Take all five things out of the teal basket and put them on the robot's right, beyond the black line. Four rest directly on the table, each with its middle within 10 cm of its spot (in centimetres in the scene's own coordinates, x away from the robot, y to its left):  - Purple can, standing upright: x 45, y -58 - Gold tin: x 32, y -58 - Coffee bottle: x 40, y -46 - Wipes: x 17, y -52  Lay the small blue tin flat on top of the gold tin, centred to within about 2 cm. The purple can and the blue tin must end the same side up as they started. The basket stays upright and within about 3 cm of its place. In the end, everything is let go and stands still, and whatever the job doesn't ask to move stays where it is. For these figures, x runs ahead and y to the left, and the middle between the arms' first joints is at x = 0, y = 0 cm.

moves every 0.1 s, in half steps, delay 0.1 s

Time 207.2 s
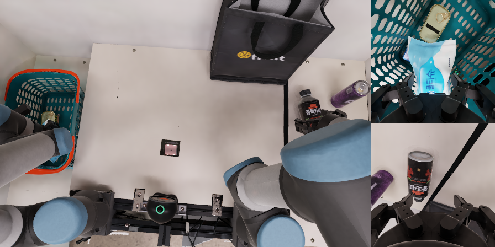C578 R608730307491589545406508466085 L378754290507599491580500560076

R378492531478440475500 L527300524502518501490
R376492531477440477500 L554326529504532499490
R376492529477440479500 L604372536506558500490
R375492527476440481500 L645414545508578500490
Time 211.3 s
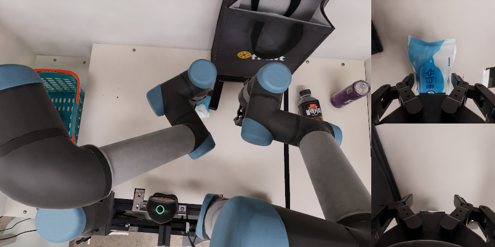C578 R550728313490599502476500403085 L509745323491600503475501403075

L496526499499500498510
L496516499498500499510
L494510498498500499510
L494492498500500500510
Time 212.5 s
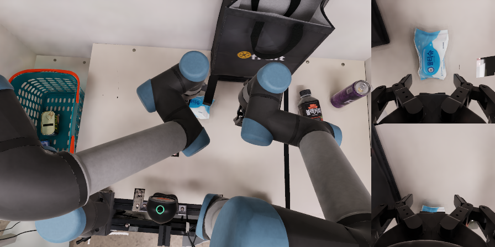C578 R549728313490599502475500403085 L503734325492600503474501403085

R375522533 L325422542
R337530543500498500500 L326428540
R313534549 L330434539
R318534546 L351442532
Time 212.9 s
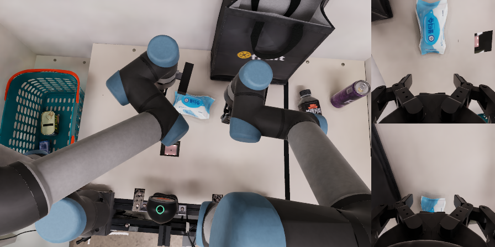C578 R537730316489599502475499403085 L484724330492600503474501403085

R329532543 L369450527
R365524534500496500500 L399462521
R398520526 L424472515
R433512517 L450482507
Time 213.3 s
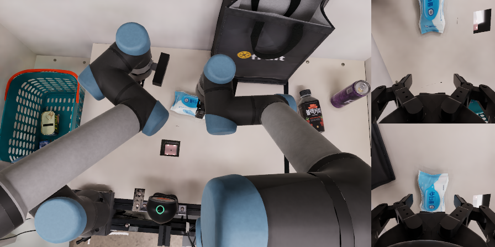C578 R517734321489599502476499403085 L468718334492600503474501403085

R460508512 L468490504
R480504507 L482494499
R490502506 L488496499
R495502505 L492498498
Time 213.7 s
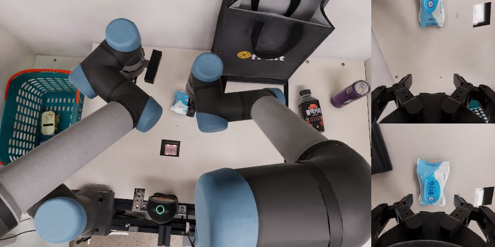C578 R511735323489599502477499403085 L464717335492600503474501403085

R497500503 L495498497
L495498497
L497498497
hold
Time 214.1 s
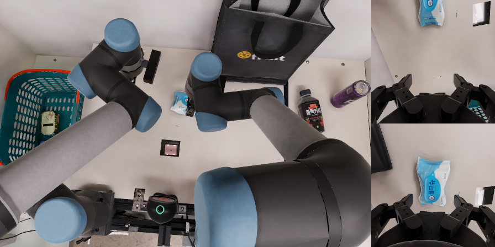C578 R510735323489599502477499403085 L463716335492600503474501403085

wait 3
R500514500
R502526501500502500500
R502556501
R504582501500504500500
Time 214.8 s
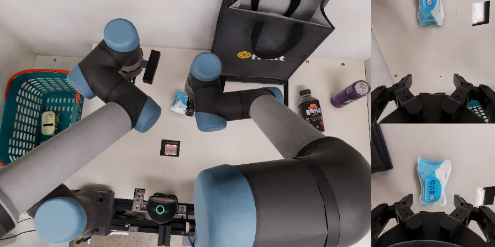C578 R510736323489599502477500403085 L463716335492600503475501403085

R502592501
R502596501
R502580499
R501564498
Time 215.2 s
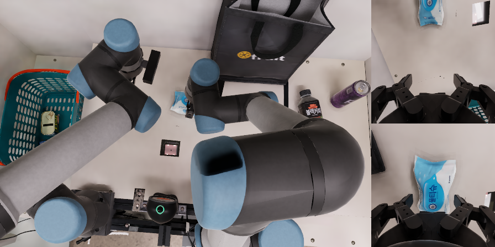C578 R510746324489599502476500403085 L463716335492600503475501403085

R501542496
R501526496
R502510494500502500460
R502498494498502499460
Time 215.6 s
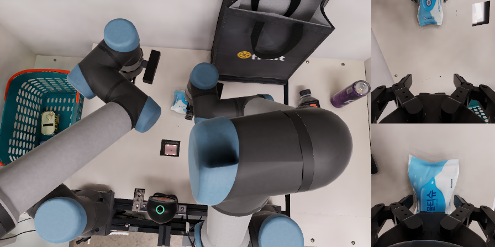C578 R510752324489599503476500403085 L463716335492600503475501403085

R502490494498500499460
R502484494
R503480495498500499460
R502480492498500499460
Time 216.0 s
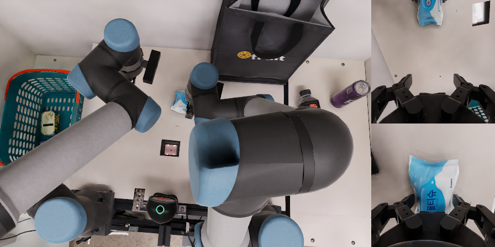C578 R510751324490599503476500403078 L463716335492600503475501403085

R502484492498500499460
R501488496500500500460
R501492496500500500460
R501496498
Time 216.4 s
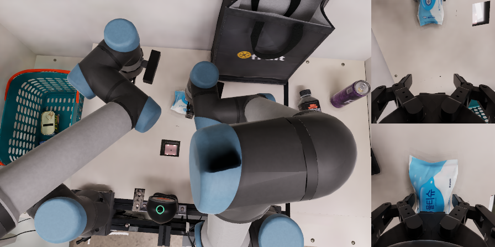C578 R510749324490599502476500403076 L463716335492600503475501403085

R501496498
R501498498
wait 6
R502482501 L490502499498502501488
R502464501 L482504499498506501488
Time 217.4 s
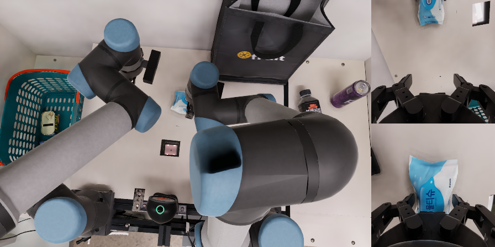C578 R510748324490599502476500403076 L463716335492600503475501403085

R518424496 L453508498495518503488
R535390495 L428510497492528506490
R581388484500496500490 L394516494488540507494
R620398476500494500490 L368518492485550508500
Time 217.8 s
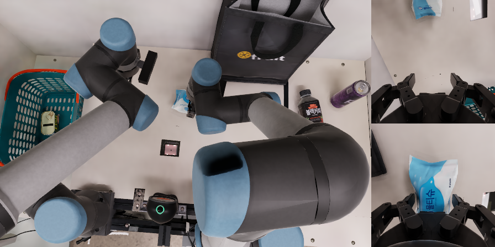C578 R512741323490599502476500403076 L459717335491600502469499405073

R661426464500490500490 L347520490483556510500
R689452458500488500490 L338522488481560509500
R706470451500488500490 L332522486479562509500
R715480448500488500490 L328522485477562508500
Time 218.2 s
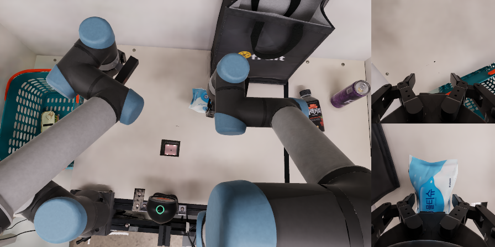C578 R530731320490599502479500402076 L442719335487599498448491415073

R717486438500488500490 L329522483478564506500
R717490432500486500490 L327522481476564506500
R712492418500486500490 L328524479476564506500
R709492407500484500490 L328526477476562506500
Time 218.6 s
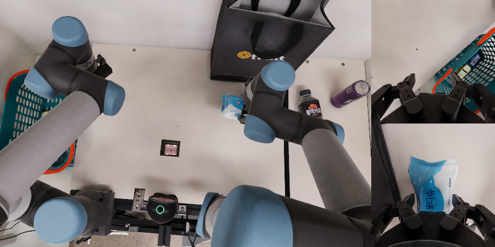C578 R556729313490599501484500401076 L422721333483598493428483432073

R701494390500484500490 L329526475474562503500
R694494378500484500490 L330526471474562503500
R684496363500484500490 L330528469472562503500
R674498352500482500490 L331532467473560501500
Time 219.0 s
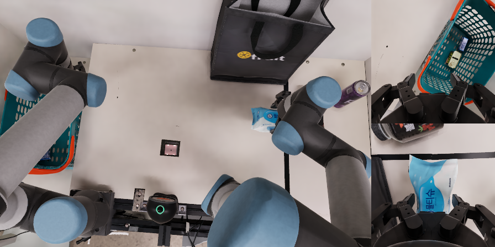C578 R581728301490599501491500400076 L402724331479597488414476456073

R663498339500482500490 L341548468475554502500
R653500330500482500490 L352564467475550500500
R647500324499482502490 L374588466481538501500
R642500318499482502490 L395606466485530500500
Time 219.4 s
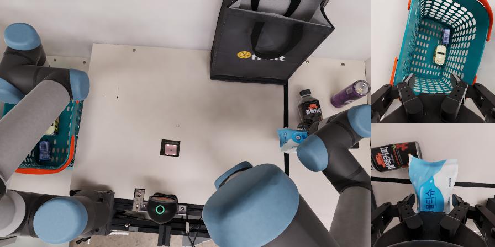C578 R602727282490600500498500400076 L383729328475595484406472480073

R634512323499482502490 L418624468490520499500
R627524329500482500490 L436634468494512500500
R601556361500486500490 L450640470496506501500
R576584392500488500490 L458644470
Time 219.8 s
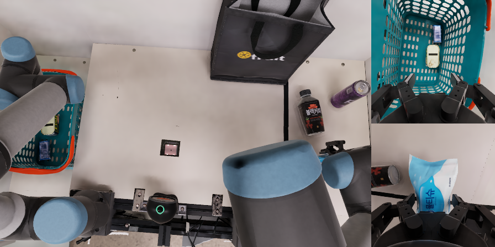C578 R619728262490599499506500400076 L373743325474595482405472490073

R550606430500492500490 L465638470
R528620458 L467630470
R514606477 L472612474
R505590489 L475598477
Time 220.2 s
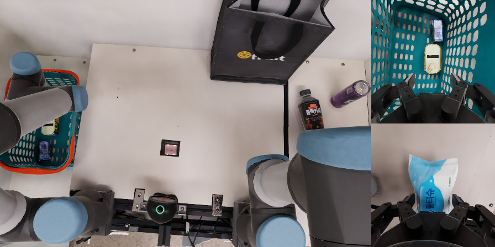C578 R626740252490599499510500400076 L368759322473595481405471491073

R502560494499500502514 L480574480
R499536498499500502509 L486556484
R499520498499500502509 L489536487
R499510498500500500509 L492522490
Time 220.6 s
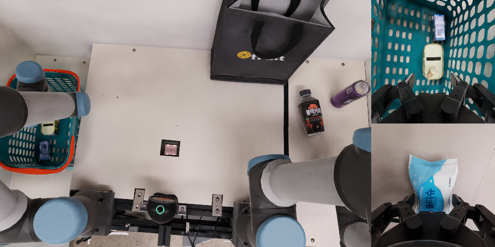C578 R627748251490599499510500401076 L366769321473595481405471491073

R501506498500500500509 L496512493
R501504498 L496506493
L498504493
L497502495
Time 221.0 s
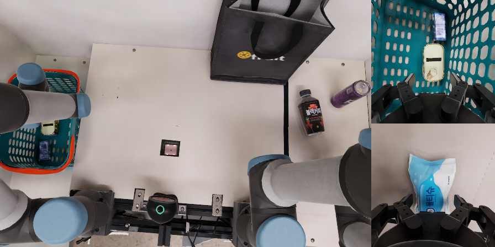C578 R627749250490599499510500401085 L366771320473594481405471491073

L499502496
hold
hold
hold
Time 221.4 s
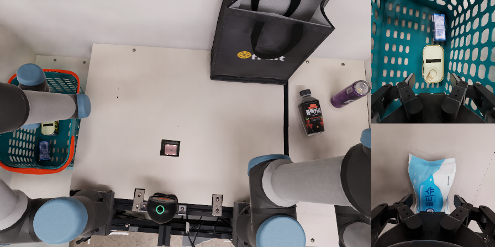C578 R627749250490599499510500401085 L365771319473594481405471491073

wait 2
R499490502 L496516499
R499482502 L491534495
R502458501 L484564491502500501500
R506436502 L478586488504502501500
R508416502 L478584488
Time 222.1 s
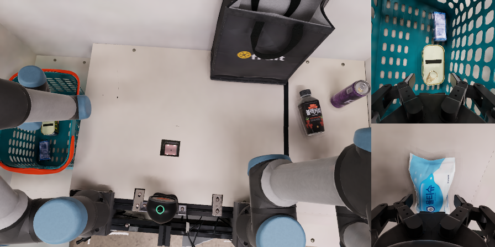C578 R626747250489599499510500401085 L364775319473594481405471491073

R508404502 L482576489
R508406502 L488552493
R508414502 L491534494
R506432502 L495518497500500500460
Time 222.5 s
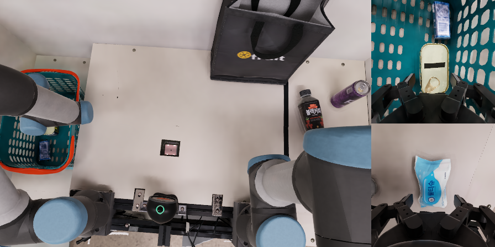C578 R627737250489599499510500401085 L362784318472595482405471492073

R506446502 L498508499500500500460
R504464501 L498504501500500500460
R504478501
R504486501 L499500502500500500460
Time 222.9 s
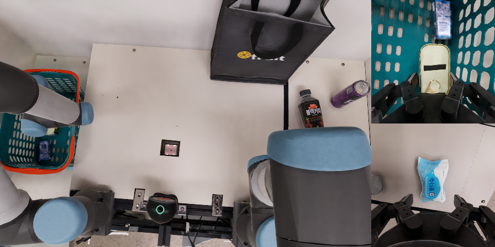C578 R627730250489599499510500401085 L362786317472594482405471492060

R504492501 L500494500500500500460
R504494501 L500494500500500500460
R504496501 L500490500500500500460
R504496501 L500490500500500500460
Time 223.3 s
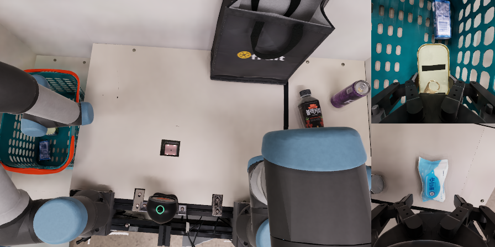C578 R627729250489599499510500401085 L362785317472594482405471492053

R504498501 L500492500
L500494500
L500494500
L500494500
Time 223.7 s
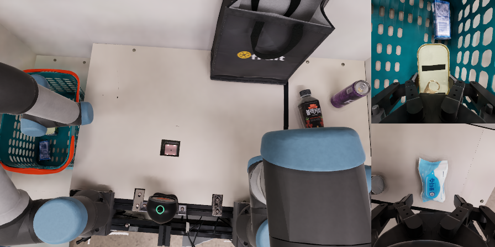C578 R628729251490599499510500401085 L362785317472594482405471492053

L500494500
L500496500
hold
hold
hold
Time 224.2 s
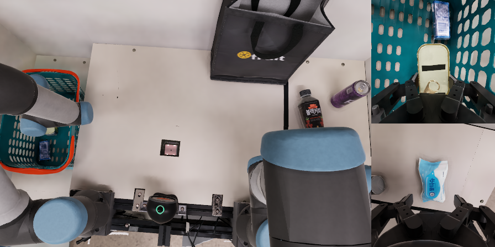C578 R628729251490599499510500401085 L362784317472594482405471492053

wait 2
R488500513499502502500 L502484501
R476500527 L503468503
R446498564500506506500 L509420505
R420496597501508511500 L514380508
R393496629503510513500 L520340510
R375494649504512516500 L525312509
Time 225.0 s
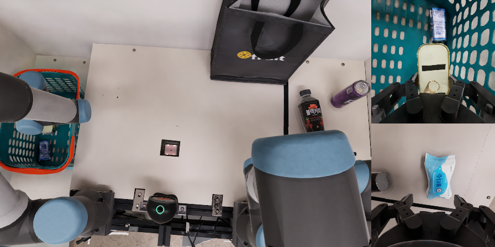C578 R623729257487599499508500400085 L362776318472594482405471492053

R364494660504512518500 L529294508
R356492666504514518500 L529286508
R348492664503514519500 L539286508502496501490
R341490662503514519500 L547288510502494499490
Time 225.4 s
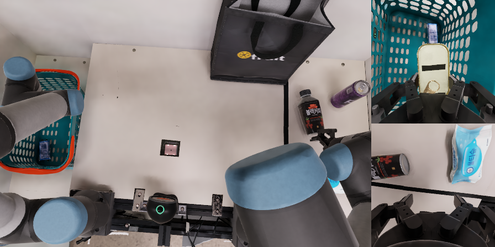C578 R607728276481598502503502400085 L365753319472594482405470492053

R333490654503514521495 L581320513505480497490
R324488646503514521495 L614352516507468496490
R315488633503514521495 L655400517510452494490
R308486622503514521490 L686438519512440493490
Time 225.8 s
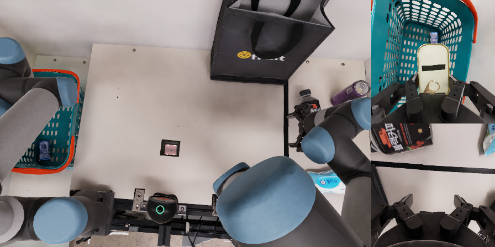C578 R588727295473596505497504400084 L374731320474595482405471485053

R301484608501514521500 L706468520513432491490
R296482599501514521500 L717488519511428490490
R290482582501514521500 L723502516511424490490
R284480571501514521504 L726510515508424492490
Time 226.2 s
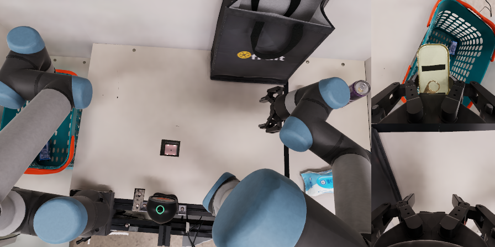C578 R565726309465593507490504401076 L397725322482597481412476459053

R280480555501514521505 L727518511506422491490
R277478544501514521505 L729522510504422493490
R274478531501512521505 L728528507502422492490
R273476522501512521500 L728532505500422492490
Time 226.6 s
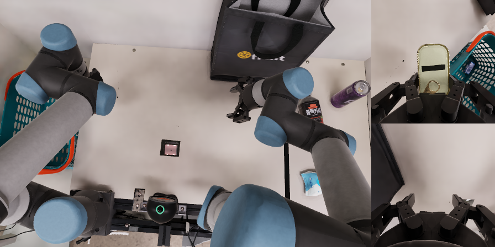C578 R539724316458590510484503401079 L424727324492598480429480432053

R277476515501512521500 L723536504498424491490
R282476510499512520500 L719538503496426493490
R306478506499510518500 L696536501496434493490
R327480505500508516500 L674534501493442494490
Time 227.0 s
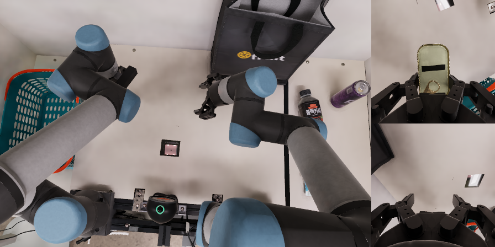C578 R512721319451586512479502402080 L450731324502598479454482413053

R367486504499506512500 L634526501495456495490
R400488502499504510500 L601520500495468497490
R435492501500502506500 L566514501497480497490
R463496500 L541508501499488498490
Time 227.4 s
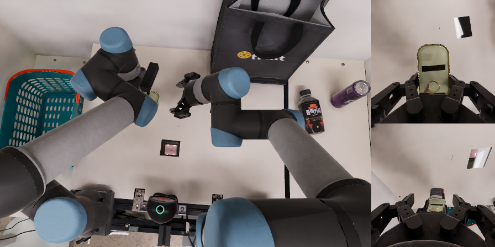C578 R495719319447584513476500403080 L467734324508597478472481406053

R479496501 L524506502500494500490
R489498501 L514504502
R496498501 L510502503
L508502502
